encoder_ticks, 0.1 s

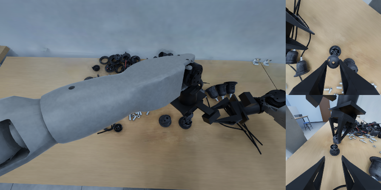R joints -14 -42 46 73 -30 21 75, 409 -138 81, -23 94 -26, 97 21 -10, 46. L joints 35 30 -72 -92 -24 4 73, 407 -38 91, -24 -30 -92, -66 74 -6, 35. Torso joints -171. Base. Head 0 62. Camera 247 121 573, 42 4 -91, 8 -100 -1
1888,1572,2575,2883,1702,2284,2897,46,2451,2385,1234,1005,1779,2095,2880,35,-171,0,0,2048,2048,2758

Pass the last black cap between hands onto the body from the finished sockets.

1888,1567,2577,2891,1721,2289,2882,45,2450,2384,1233,1006,1778,2095,2879,22,-171,0,0,2048,2048,2759
